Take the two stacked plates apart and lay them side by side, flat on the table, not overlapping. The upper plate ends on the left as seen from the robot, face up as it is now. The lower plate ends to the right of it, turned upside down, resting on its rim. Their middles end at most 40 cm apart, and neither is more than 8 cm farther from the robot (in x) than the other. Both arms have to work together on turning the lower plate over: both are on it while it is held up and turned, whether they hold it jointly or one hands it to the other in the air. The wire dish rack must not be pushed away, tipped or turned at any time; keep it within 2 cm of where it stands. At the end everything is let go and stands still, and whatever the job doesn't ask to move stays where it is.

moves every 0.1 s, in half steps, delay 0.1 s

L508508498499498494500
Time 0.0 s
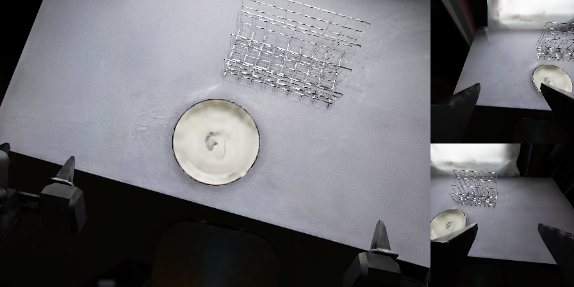C579 R564614244515563576598499481087 L441617269513565574598502481087

L514518499497494488500
L530538497492488475500
L544552496488484466500
L560572492483478457500
L568582492480474449500
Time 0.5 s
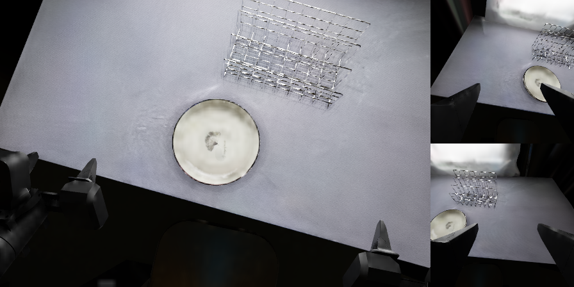C579 R564614244515563576598499481086 L450628268520568571597479493087

L572588491477472448500
L572586491475470448500
L574588491474470451495
L574586491472468451494
L572586491470468454486
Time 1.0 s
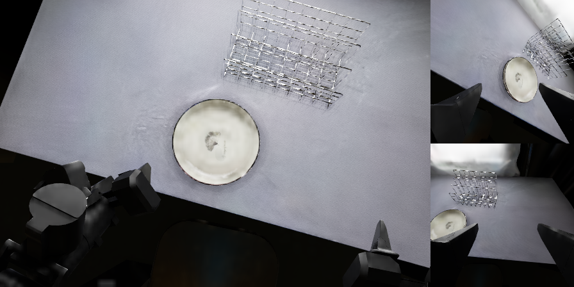C579 R564614244515563576598499481086 L468650265532571563577442527079

L572586491468466454489
L564578491470470462483
L554566493474474467492
L536544497482482478490
L524530496488488486500
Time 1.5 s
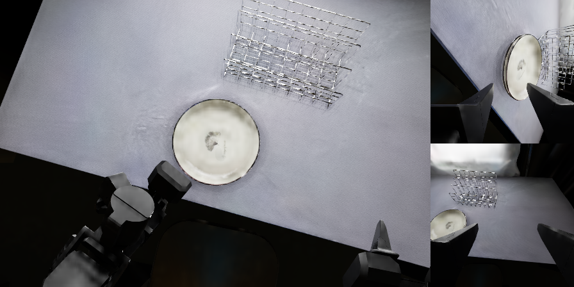C579 R564614244515563576598499481086 L483668263539574555546432558055

L510512500495494495500
L502504501
hold
hold
hold
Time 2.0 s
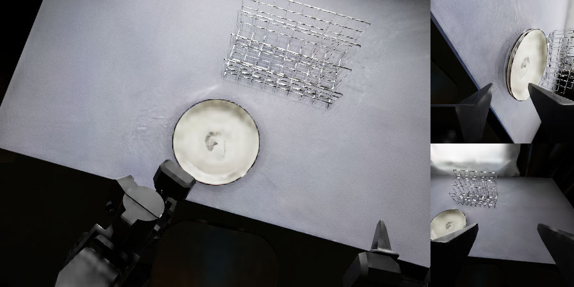C579 R564614244515563576598499481086 L484670263539574554543433560051

L503504503502500500491
L506508509502500500491
L510516514500500500485
L510520518500500502485
L510520518500500502490
L510518514
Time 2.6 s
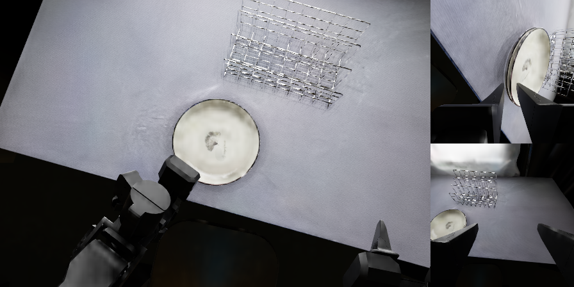C579 R564614244515563576598499481086 L486674266539574555544433560026

L507512511
L506510507
L505504503
hold
L500500500500500500479
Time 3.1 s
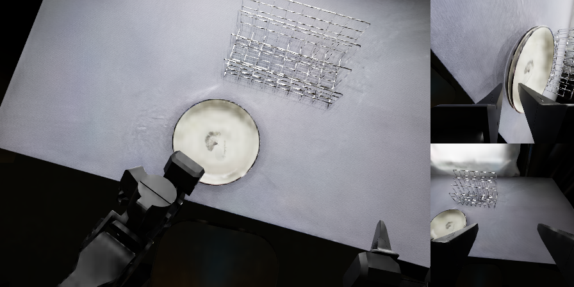C579 R564614244515563576598499481086 L487676267539574555544433560022

L498500500500500500479
L500500500500500500493
hold
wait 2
L500494498
L497488497
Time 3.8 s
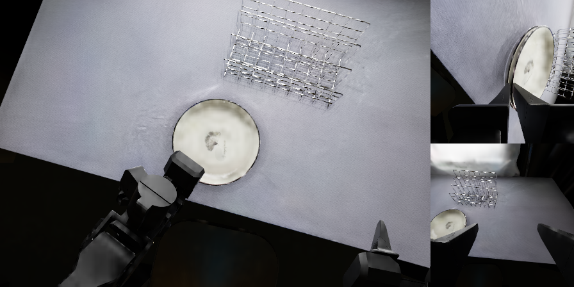C579 R564614244515563576598499481086 L487676267539574555544433560003

L494478493
L494470493
L493468487
L488472484
L487482480
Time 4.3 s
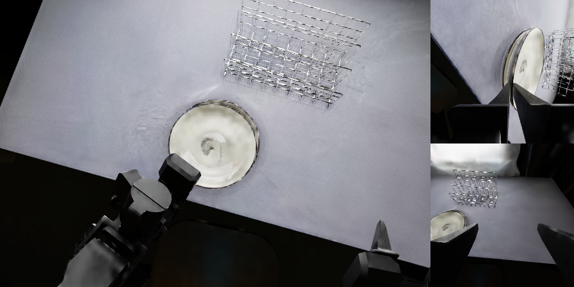C579 R564614244515563576598499481086 L485670264538574555544433560003

L488490482
L491496488
L494498493
L499500496500500500524
L500500500500500500523
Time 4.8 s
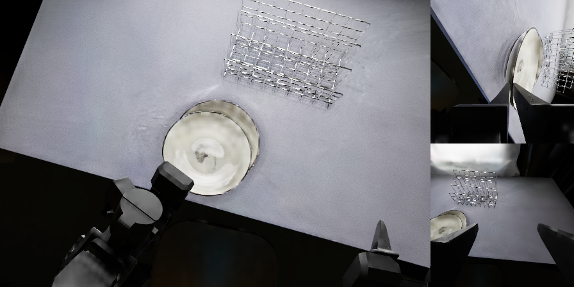C579 R564614244515563576598499481086 L483669262539574555544433560008

L500500500500500500519
hold
hold
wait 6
L500502502498500500500
L503506503495500503500
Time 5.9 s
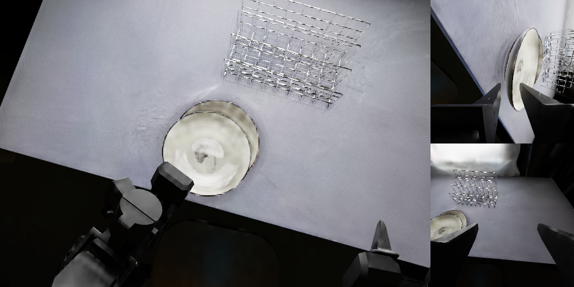C579 R564614244515563576598499481086 L483668262538574555544433560027

L505510505489500507500
L506516507484500510500
L506514507485500508500
L503510505489500505500
L503504503495500503474
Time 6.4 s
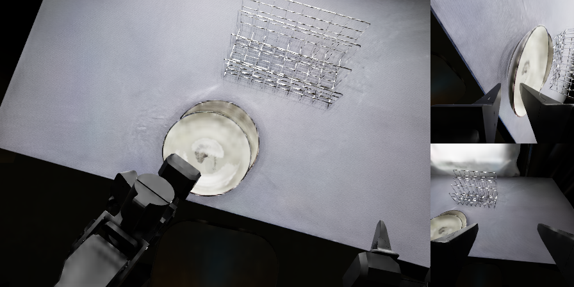C579 R564614244515563576598499481086 L484671263534581547548442566027

L500502502499500502474
L502500500500500500489
hold
hold
hold
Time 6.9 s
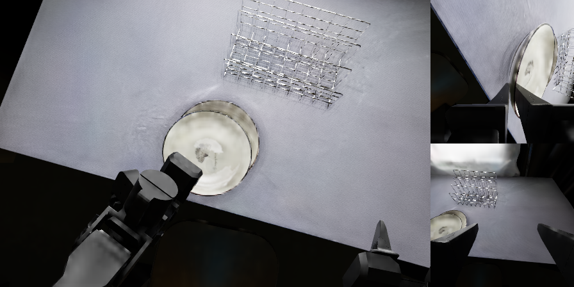C579 R564614244515563576598499481086 L484672263533583546548444567005

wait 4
L500492500
L500482498
R494506501499496496500 L495464503
R488512503499492494500 L486452510502496500496
R477524508497480486500 L461460526505486497496
R469532509495472479500 L439474537507480496496
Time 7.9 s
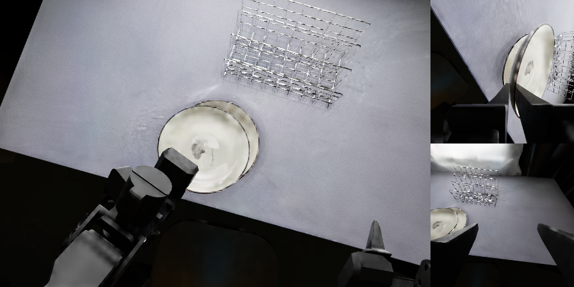C579 R562617245514564576599494486086 L481664265532582548546442568005

R454546513493460471500 L412492554509472496496
R446556517494456466500 L400502563511468495496
R441562518495450462500 L393512567511466495496
R439564519495448460500 L395514566513466495496
R437564519497448460500 L398526564511468495496
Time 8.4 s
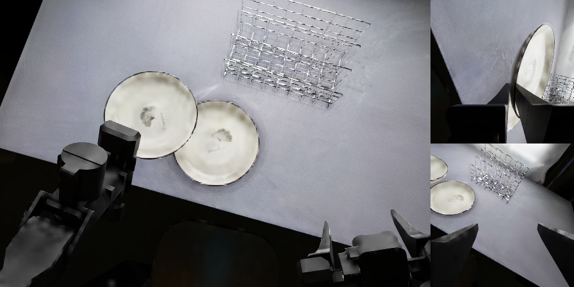C579 R548631248502566575590466527086 L456665280520576562523434572005

R437564519499448461500 L398532564512470497496
R437564519499448461500 L411540556512476497496
R437566519499448461500 L421546550510478498496
R435566520501448461496 L450546531506486499496
R437568519503448462500 L473542517504492501496
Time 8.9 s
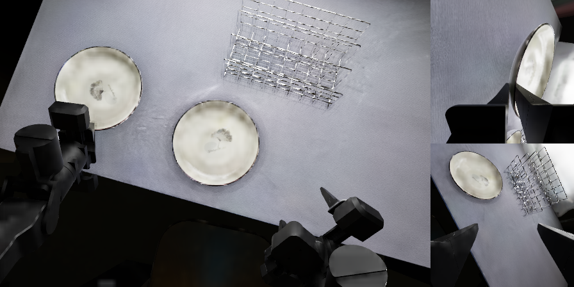C579 R532648253490569572553442562085 L435675293507569572507428569005

R437568519505448462488 L491532506
R434568518505448462493 L497524503
R434566518507448461483 L500512502
R437566519507450461492 L500508500
R446556517507458468487 L500504500500500500520
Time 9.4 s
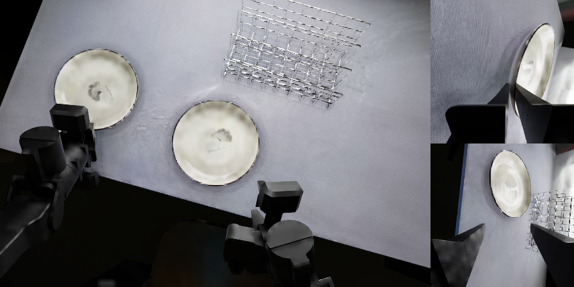C579 R516665257480571568499431572055 L435681293506569572507427568005

R456544515506466474500 L500502500498500500520
R471528509505476485493 L500500500500500500517
R481518507504484489500
R491508504501494496500 L500504498
R497502503 L500504498
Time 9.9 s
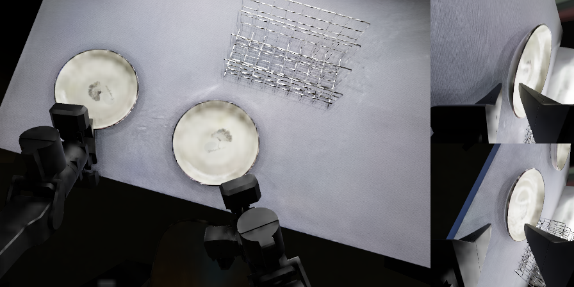C579 R509673259476572565475431568048 L435680294506568573507427568024

hold
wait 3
R499500502502500500495 L499494494
R495504505502500500495 L499492488
R496512511502500500481 L497478478498500499500
R494516516502500501488 L497466470
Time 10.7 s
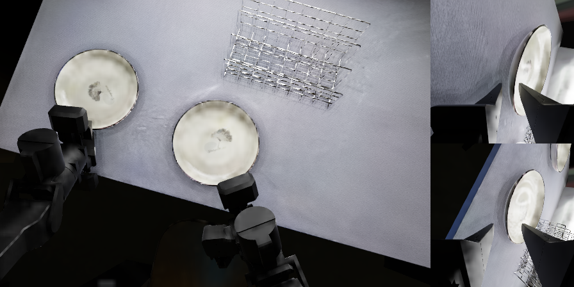C579 R509674260476572566476430567034 L434678292506568573507427568024

R492514518502500501487 L500444473496498493500
R492514518 L503430479495494487500
R494518518 L508410492491492480500
R494518520 L509398504488490476500
R492516518 L511390510485488473500
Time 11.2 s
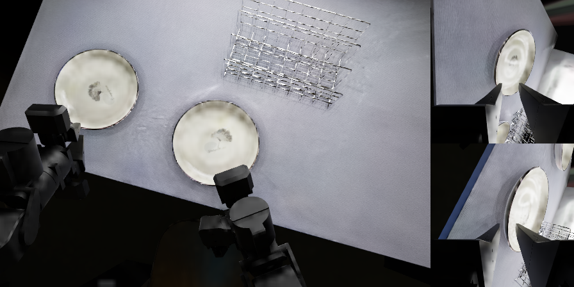C579 R507678264476571566476430567022 L435662288510571569496431572024

R494516518 L511388510485486473500
R495512514 L511386510485486473505
R496508509 L513388509483486473505
R497504503502498500479 L513388509483486471519
R499502502502500500479 L511388510483484471516
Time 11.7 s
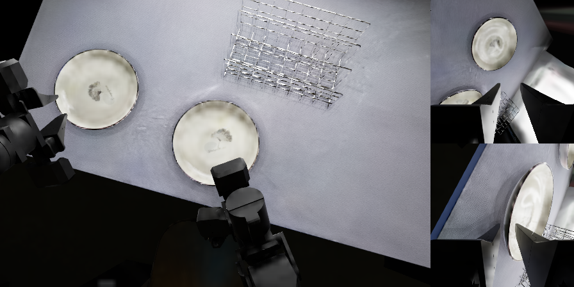C579 R506681267476571567476429567006 L438631292521577560469447579038

R500502500500500500493 L511400510484486475526
L510410508485486479517
R498496500 L507438504488490484516
R500496502 L503458503494494491500
L500482502497498495500
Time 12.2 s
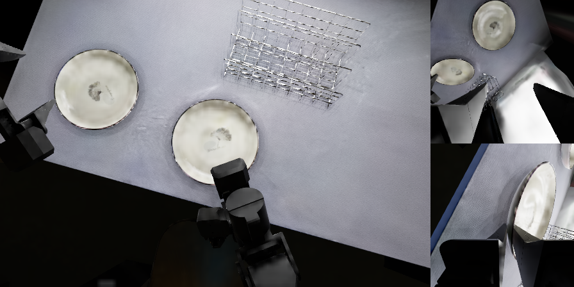C579 R506682267476571566476430567004 L440612294527579554453462580071

L500494500
hold
hold
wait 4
R500494500
R500488500
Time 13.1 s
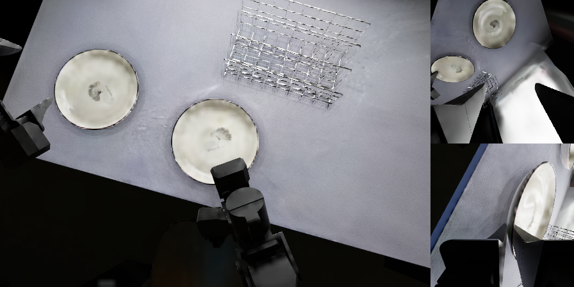C579 R506681267476571566476430567004 L440611294528580554453462580071

R496476501502498500496
R495470503504496499496
R486462510512492499496
R481456515518488500496
R472458521525482500496
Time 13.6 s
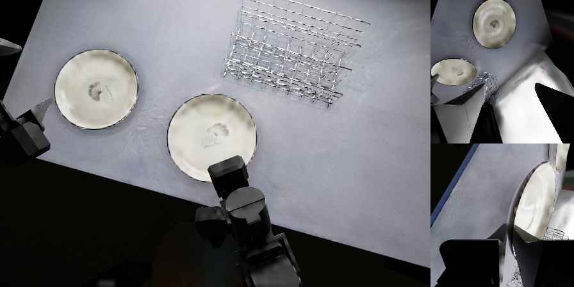C579 R504674269473566570472425560004 L440611294528580554453462580071

R465462527531478501496
R460466530536476497496
R460468530538476497496
R458470529538478497496
R458470529538478497496
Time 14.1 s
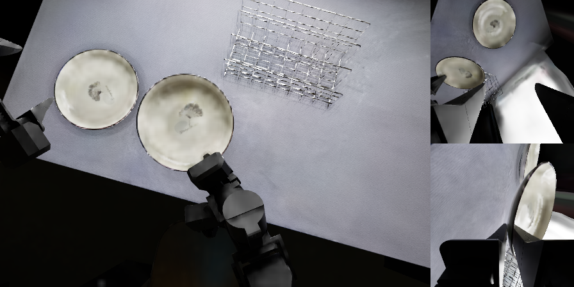C579 R494665277458544579462412529004 L440611294528580554453463580071

R456468531540480497496
R456466531543480498496
R456468531543482498496
R456468531542484496496
R458470531542486496496
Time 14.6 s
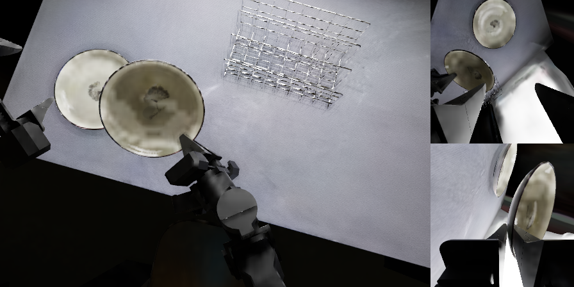C579 R483658285445516582459410490004 L440611294528580554453463580071

R458470529544486496496
R459472528544488496496
R461472528544490496496
R463474527542492496496
R465476527542492494496
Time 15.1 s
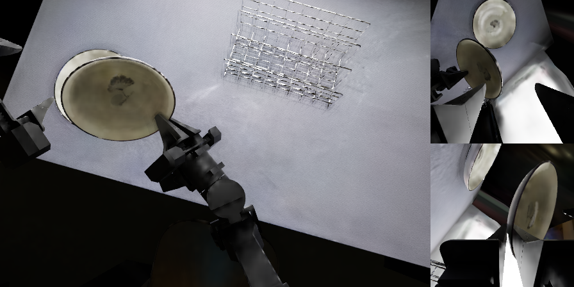C579 R473651293436488576458422453004 L440611294528580554453463580071

R470480522536494496496
R476484518530496497496
R485490514520498497496
R489492507512498499496
R497496503
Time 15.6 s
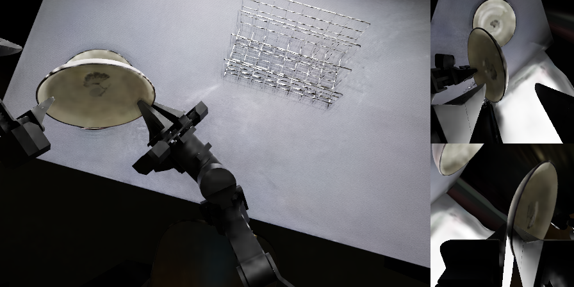C579 R467648297432474569459436435004 L440611294528580554453463580071

hold
hold
hold
L502502501500498502490
L502506501500496502490
L502512501502492501481
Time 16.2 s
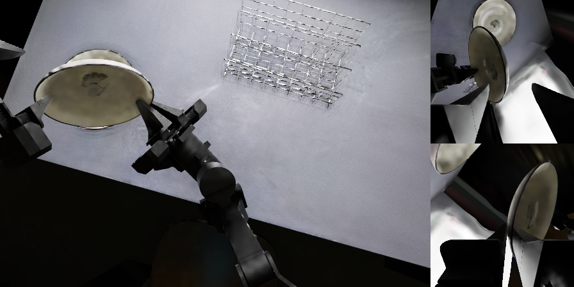C579 R467648297432473568459437434004 L441612294527580554452462579058

L503518503502490501484
L507522511500494502483
L508522515
L506524517500498502489
L507524519
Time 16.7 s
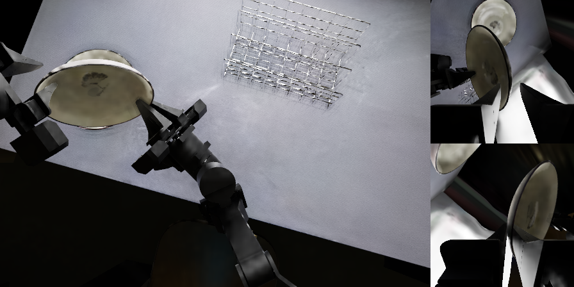C579 R467648297432473568459437434004 L442617297524580556449461577033

L506518515500500500494
L502512510
L501506504
L500504502
L500502502500500500476
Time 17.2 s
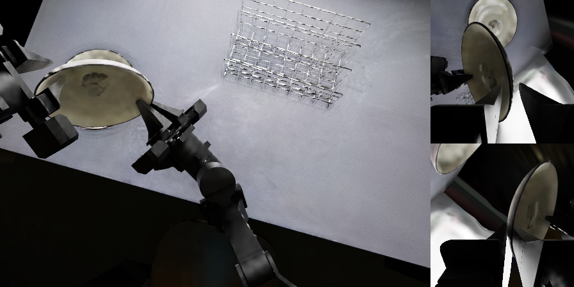C579 R467648297432473568459437434004 L443620299523580556449461577025

L499500502500500500476
L500500500500500500489
hold
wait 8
R500502500500500498526
R498500500500500500526
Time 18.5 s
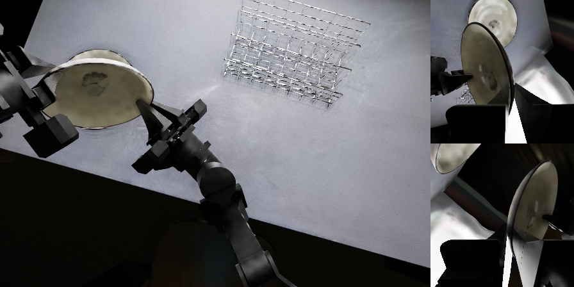C579 R467647298432473568459437434006 L443620299523580556449461577005

R500500500500502500521
hold
R500506500
hold
hold
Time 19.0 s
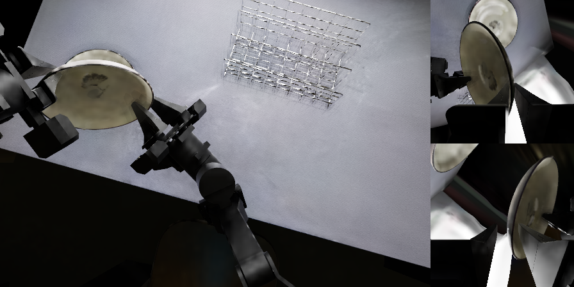C579 R467647297433472568459437434030 L443621299523580555449461577005

hold
R505504495
R514508488
R531508474496500501500
R545508463492500502500
R563498452479504507500 L506502501504502501496
R576488449466508514500 L510504500507504502496
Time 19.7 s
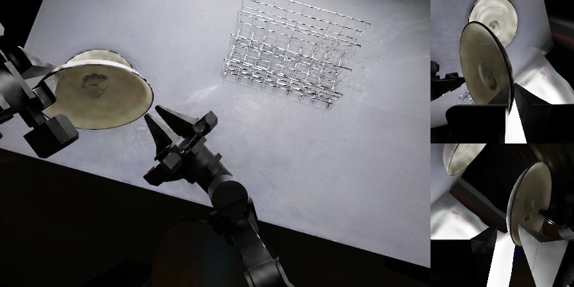C579 R475649290433476571459432439030 L443621299523580556449461577005

R588476446453512519500 L519512502514510507496
R596468446446516523500 L529516501519516510496
R598466446444520526500 L541524500528520512496
R596466444446522525500 L549526500532524513496
R594466445449524527500 L553528500536524514496
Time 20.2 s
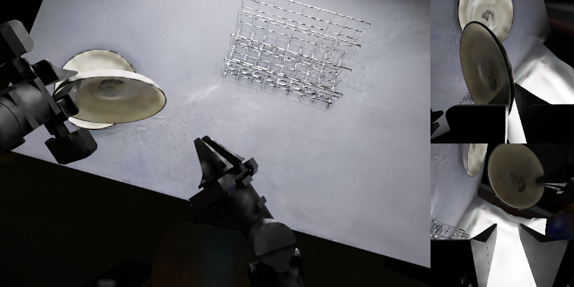C579 R499640276449500586469407481030 L451626299526570566464443574005

R594466447451528526500 L556526501538524513496
R594470447451532528500 L556528501538522513496
R594470445453534528500 L556528501538522513496
R594468445458536529513 L558530501540520513496
R594466445459538528513 L558530501540520513496
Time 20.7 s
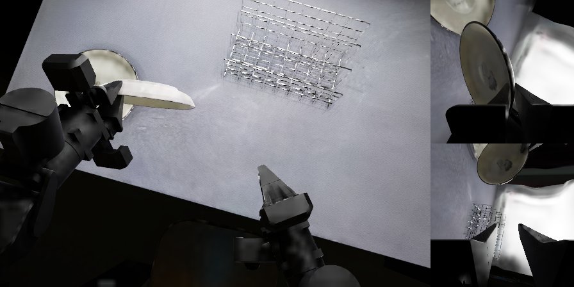C579 R522632262472527592493404527037 L466634299534550580486419557005

R592466445461542528526 L560528500542518513496
R590468446463544527518 L560530500542516511496
R585470451467544524526 L558530501542514511496
R578470455473542523514 L558528501541514509496
R554480467481530515513 L551524500534510506496
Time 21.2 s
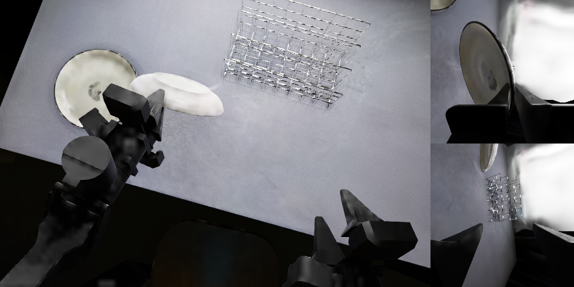C579 R544623250497551586529418550083 L481643299544524587502403525005

R534486478488520509500 L541520500528506506496
R514494490495508503500 L527512500519504504496
R505498497 L516508500513504503496
L508502500506502501496
hold
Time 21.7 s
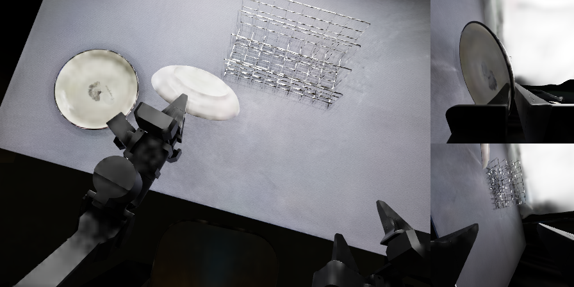C579 R549622247503556583536422551085 L487646299547512588506401510005

hold
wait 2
L500506498
L499512496502500501496
L499520496
L499522496
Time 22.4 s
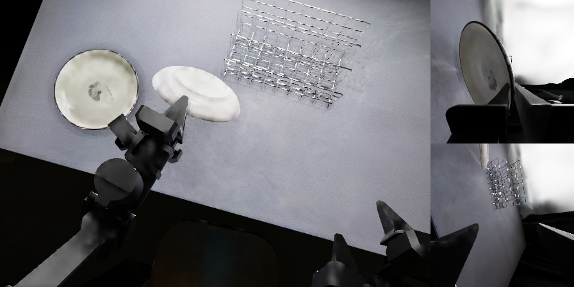C579 R549622247503556583536422551085 L487648298547511588506401509005

L500516498
L498510499
L497506497497498503514
L497506495495498505505
L493510489489500507514
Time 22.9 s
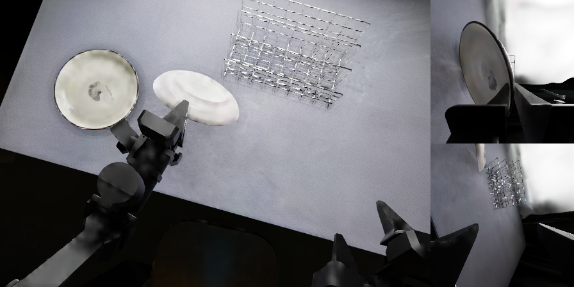C579 R549622247503556583536422551085 L487650297546512588507401510017

L490518484483500508500
L489522480481500509519
L491526480480500511508
L492524483480500511517
L492526485480500511509
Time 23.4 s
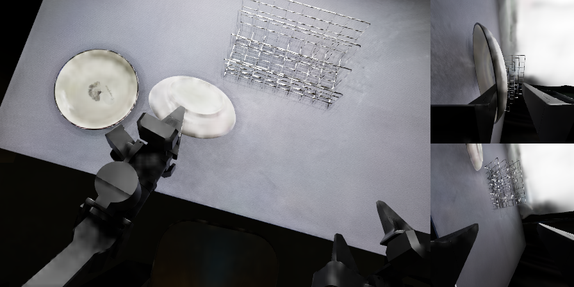C579 R549622247503556583536422551085 L485655293545529585515404525036

L493526489481500509518
L493526489482500510510
L496528491482500510517
L496528493482500510509
L497532495480500511517
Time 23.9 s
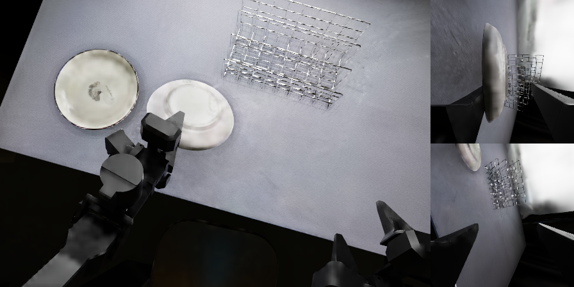C579 R549622247503556583536422551085 L483661290542545579523411539068

L497534497480500511509
L498534499482500510513
L498538499481500509505
L499542496480500509506
L497546497480500511500
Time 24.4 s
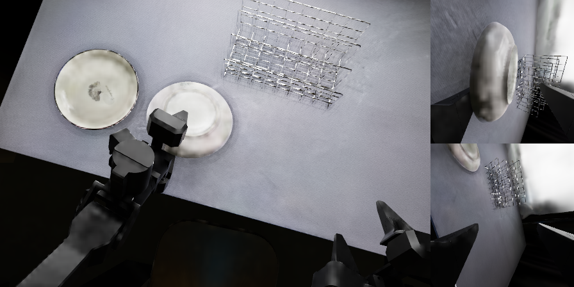C579 R549622247503556583536422551085 L483669289537560570530420553086

L497540495480500511500
L494532493482500510500
L495524489480500511500
L492516485478500511500
L492512485475500514500
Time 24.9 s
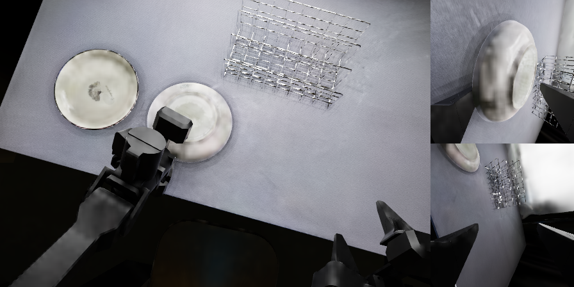C579 R549622247503556583536422551085 L482675287531575559537433565086

L493512487473500515500
L493512489471500515500
L495514489469500516500
L492512485475500514500
L490506484480500511500
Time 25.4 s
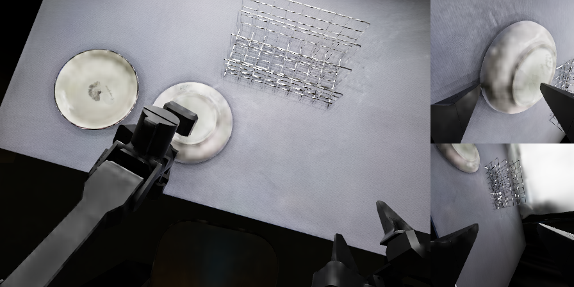C579 R549622247503556583536422551085 L480677284521589540543455578086

L490506484487500507500
L493506487493500504500
L496506493
L497504497
L499504496
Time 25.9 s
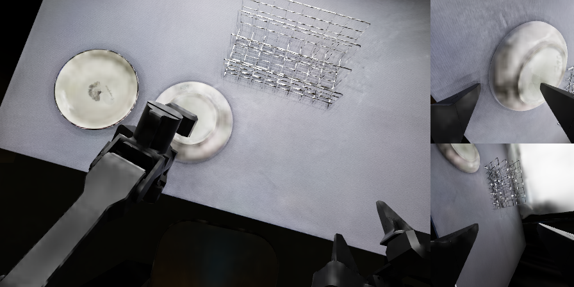C579 R549622247503556583536422551085 L479678282518592535545461580086

L499504496
L497504497
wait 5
L500494498
L500486498
L497470497
L496456493
